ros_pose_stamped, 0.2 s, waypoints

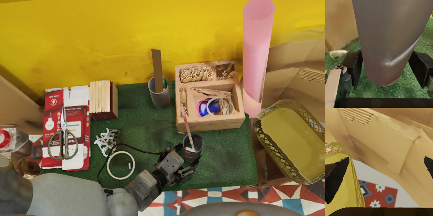R 405 -337 136, 76 21 -62, 25 -97 -2, 92. L 320 155 38, 61 -62 -49, -71 -71 1, 55. Camera 149 182 873, 34 8 -94, 3 -100 -7
right_pose: {position: {x: 0.4055, y: -0.3372, z: 0.1363}, orientation: {x: -0.894, y: -0.108, z: -0.430, w: 0.064}}
right_gripper: {position: 0.0922}
left_pose: {position: {x: 0.3204, y: 0.1554, z: 0.0384}, orientation: {x: 0.799, y: -0.328, z: 0.463, w: 0.198}}
left_gripper: {position: 0.0548}

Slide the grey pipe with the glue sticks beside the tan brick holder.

left_pose: {position: {x: 0.3339, y: 0.1904, z: 0.0371}, orientation: {x: 0.802, y: -0.324, z: 0.466, w: 0.189}}
left_gripper: {position: 0.0508}
